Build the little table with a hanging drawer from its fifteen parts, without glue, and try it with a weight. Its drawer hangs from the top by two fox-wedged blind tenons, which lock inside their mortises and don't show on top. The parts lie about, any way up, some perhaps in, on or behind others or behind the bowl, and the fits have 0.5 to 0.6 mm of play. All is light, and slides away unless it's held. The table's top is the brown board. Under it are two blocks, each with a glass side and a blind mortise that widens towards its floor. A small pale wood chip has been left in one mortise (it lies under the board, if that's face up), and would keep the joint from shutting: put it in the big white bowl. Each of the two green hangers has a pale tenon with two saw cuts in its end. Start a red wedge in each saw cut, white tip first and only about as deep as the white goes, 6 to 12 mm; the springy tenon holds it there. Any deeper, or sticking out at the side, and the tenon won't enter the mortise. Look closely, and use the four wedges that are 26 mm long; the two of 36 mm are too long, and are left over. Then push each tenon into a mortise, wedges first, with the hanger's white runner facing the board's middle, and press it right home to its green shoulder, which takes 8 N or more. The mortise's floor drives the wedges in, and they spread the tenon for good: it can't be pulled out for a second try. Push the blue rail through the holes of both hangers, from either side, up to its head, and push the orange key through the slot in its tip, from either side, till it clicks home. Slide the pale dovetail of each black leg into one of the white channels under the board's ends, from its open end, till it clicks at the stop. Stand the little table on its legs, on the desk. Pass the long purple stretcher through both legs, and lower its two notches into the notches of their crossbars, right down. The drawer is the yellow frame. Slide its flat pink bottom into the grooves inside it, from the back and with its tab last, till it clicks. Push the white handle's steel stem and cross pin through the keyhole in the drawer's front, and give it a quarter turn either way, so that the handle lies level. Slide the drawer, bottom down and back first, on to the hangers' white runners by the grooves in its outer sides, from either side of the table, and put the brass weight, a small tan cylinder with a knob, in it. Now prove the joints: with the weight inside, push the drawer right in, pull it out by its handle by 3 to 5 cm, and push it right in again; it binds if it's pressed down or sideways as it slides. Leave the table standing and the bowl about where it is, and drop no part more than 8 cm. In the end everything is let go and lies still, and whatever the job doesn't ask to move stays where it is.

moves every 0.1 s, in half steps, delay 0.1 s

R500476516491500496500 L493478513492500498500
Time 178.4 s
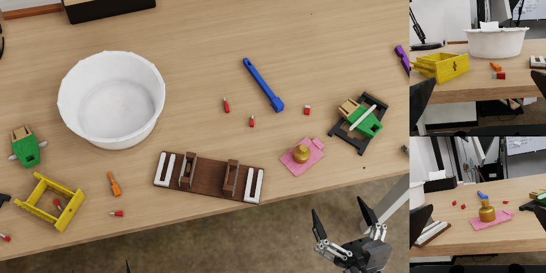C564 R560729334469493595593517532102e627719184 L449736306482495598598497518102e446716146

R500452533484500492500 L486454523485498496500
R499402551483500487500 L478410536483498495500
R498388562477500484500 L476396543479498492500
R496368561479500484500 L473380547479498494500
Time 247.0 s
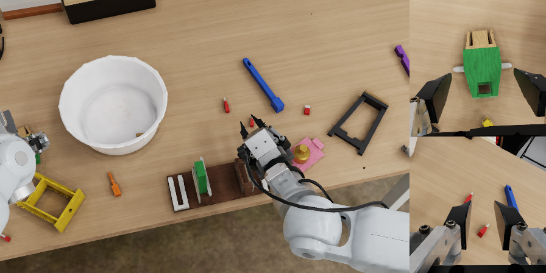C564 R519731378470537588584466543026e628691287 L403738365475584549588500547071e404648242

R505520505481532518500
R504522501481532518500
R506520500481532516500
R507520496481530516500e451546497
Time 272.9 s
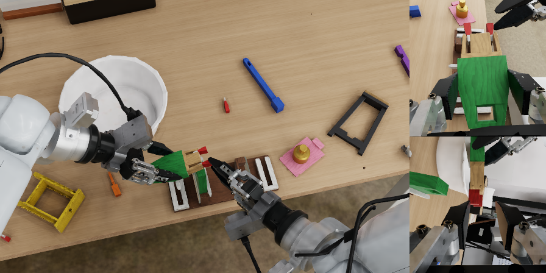C564 R500710343432523570480403512029e593613298 L488715343577564507524482405052e414640254

R493512502
R496510499
R498508499
R498508499500500500470
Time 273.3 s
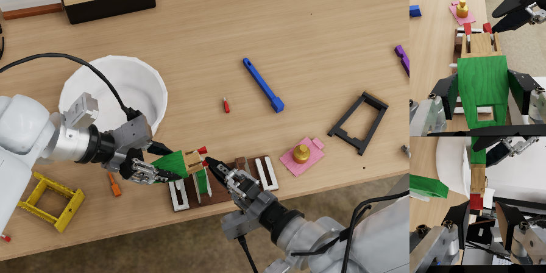C564 R499710344432522570480403512029e592614299 L488715343576564507524482405052e414640254

R499508498500500500470
R499510498498500499482
R499508498498498499487e489498501
R501506498500500500487
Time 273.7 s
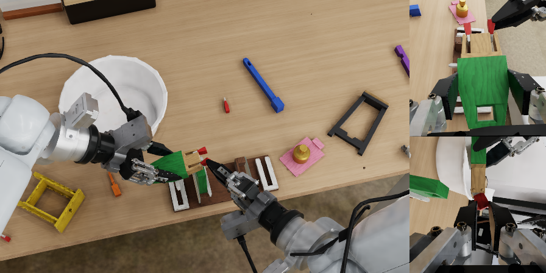C564 R498711344432522570480403512014e592614299 L488715343576564507524482405052e414640254

R502500501500500500487
hold
hold
hold
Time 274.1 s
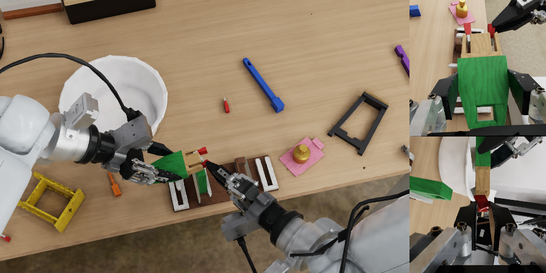C564 R498712343432523569480403512014e591614299 L488715343577564507524482405052e414640254

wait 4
R500498500501500502490
R500498500498502506490
R500502500496502509490
R500502500496502514490
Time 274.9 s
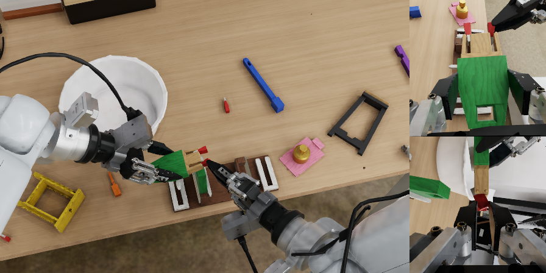C564 R499711344432522570482402513014e591615299 L488714343577564507524482405052e414640254

R500504500495502517490
R501508498493504517490
R502508499493504519490
R502508501492504521490
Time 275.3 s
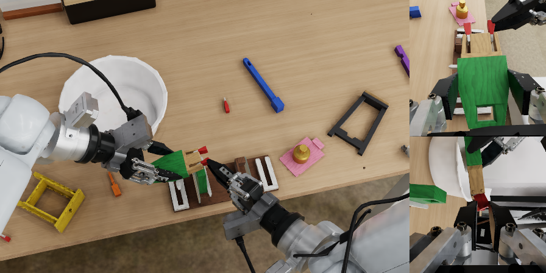C564 R498710344431515570494401516014e594621301 L488714343577564507524482405052e414640254

R502510501491504518490
R502510501491504518490
R502508501493504519490e539556510
R502508501493504517490e543560509
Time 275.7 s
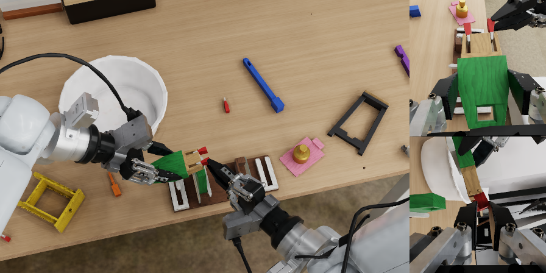C564 R498710344430509571508402520014e598628304 L488715343577564507524482405052e414640254

R504508499494504515490
R502508499494504513490
R502510499496502509490
R502508499496502507490e527536501
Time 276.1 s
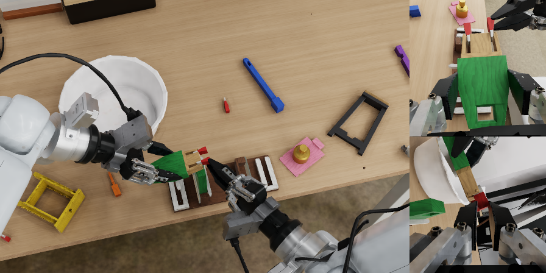C564 R499710344431504572518404523014e603636305 L488715343577564507524482405052e414640254

R502508499497502505490e532536498
R502508499
R501508498
R501508498
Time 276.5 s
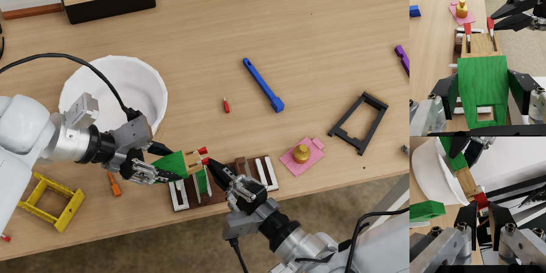C564 R499710344432503573522405524014e607640305 L488715343577564507524482405052e414640254

R501508498
R502508499
R502506501
hold
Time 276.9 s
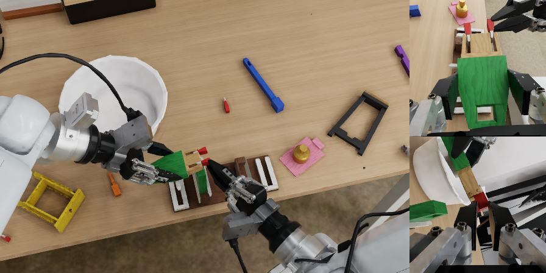C564 R499710344432503573522405524014e607640305 L488715343577564507524482405052e414640254

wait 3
R502504501
R502504501
R502504501e519518497
Re519518497
hold
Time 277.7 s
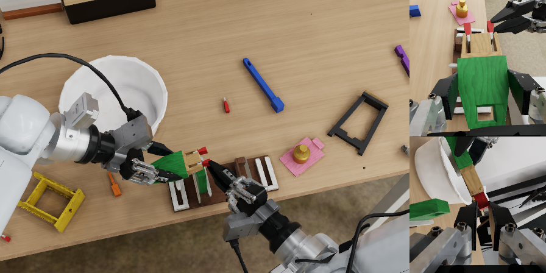C564 R499711344432503573521405524014e609642304 L488715343576564507524482405052e414640254

hold
hold
R500498500500500500514
R500498500500500500513
R500498500500500500510
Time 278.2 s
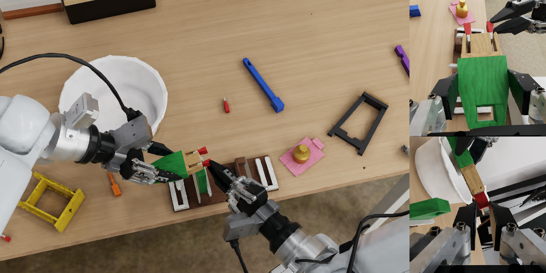C564 R499712344432504573522406525019e609643304 L488715343577564507524482405052e414640254

hold
hold
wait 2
R520496487
R543494476
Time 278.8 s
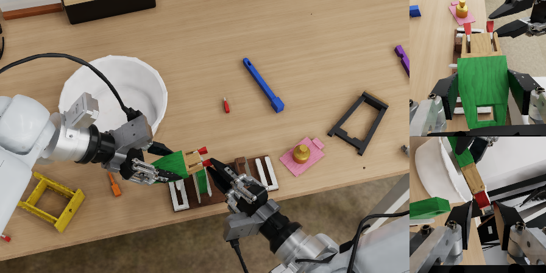C564 R500712343432504573522406525025e611643304 L488715343577564507524482405052e414640254

R548494475
R539492479e554508477
R520494489e540512484
R507500496
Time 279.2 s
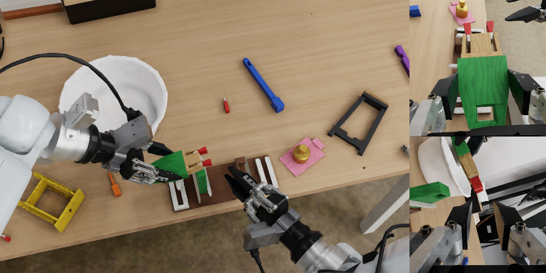C564 R508710340432503573521405524025e618642300 L488715343577564507524482405052e414640254

R497504495
R499504496
R499504498
R499504498
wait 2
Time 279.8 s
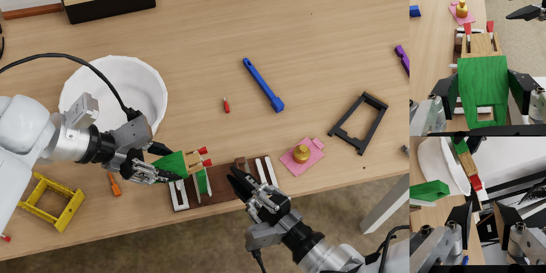C564 R508710339432503573522405525025e620643300 L488715343577564507524482405052e414640253

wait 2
R506500485492502516505 L502498501497488495490
R512502470483504533505 L505494503495474488490
R516508457471506548500e544590481 L508494500492462481490
R513508452464506559500e550612474 L514494495492456477490
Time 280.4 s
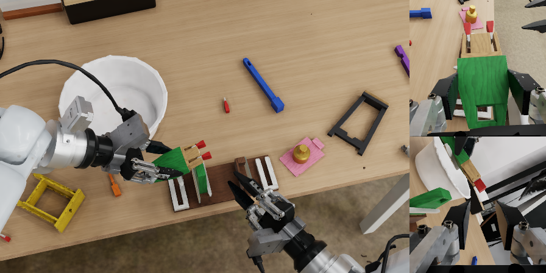C564 R510710335433498574537413532029e622650299 L488713345579559517536479409052e410642249

R503508464463508563500 L517496490490454475490
R493506473463508561500 L520494489490452475490
R482506481463508561500e499612479 L521494489490452477490e461544428
R479508486463508561500e500622467 L522492487490454477490e470544434
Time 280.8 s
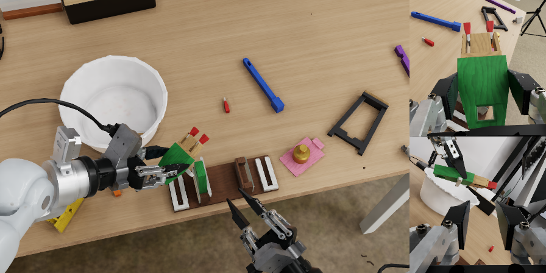C564 R509710328439489579572449548030e625670296 L489711347576547544562465430052e401647234

R484508492463510563500 L524490488492454475490
R480506489465510561500 L523492490492454475490
R476506488465508561500e475606460 L524494488490456475490
R476508489463508561500e484614444 L523494490492458477490
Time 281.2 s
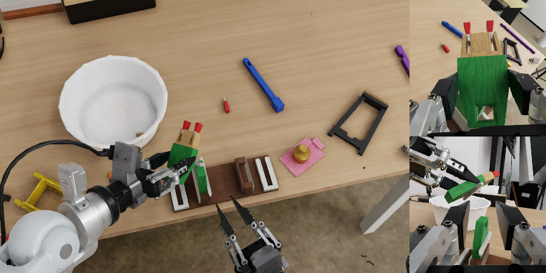C564 R505710325450485585586500551030e621691292 L490709348563538568575448459052e396654224

R480508505463510561500 L521496489492464481490
R471502515466508559500 L520496489494470484490
R471498525470506550500e468572458 L515496491495478486490e503526505
R473498530474506543500e473570452 L517498492496484491490e502524507
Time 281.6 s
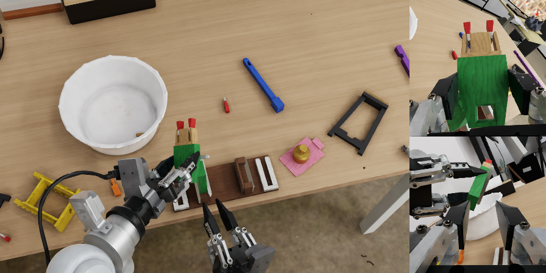C564 R499711326460488591577549540030e614708285 L492708348547534581576437482052e396657223

R487502527481508532500 L509500496497492495490
R486500521488506524500 L512500495
R493502513493502511500e490526477
R498502506e502520478
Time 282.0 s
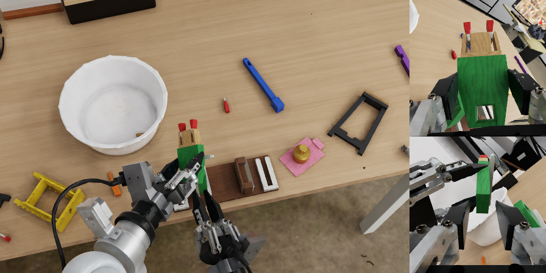C564 R496710331465491593566569531030e610717279 L493707347544534583574434487052e396660224

R504508501
R502504501
hold
hold
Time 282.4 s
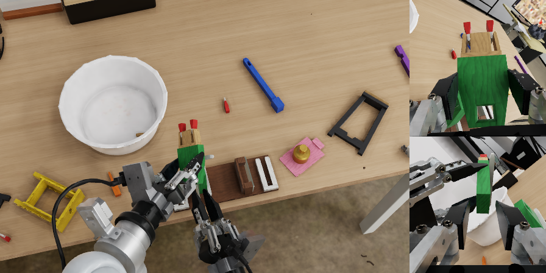C564 R496710331465492593565569530030e610719276 L493708347544534583574434487052e396660224

hold
R494498523
R486494546498500499500
R483482556e487514493
R483478549e486528476
R494500531
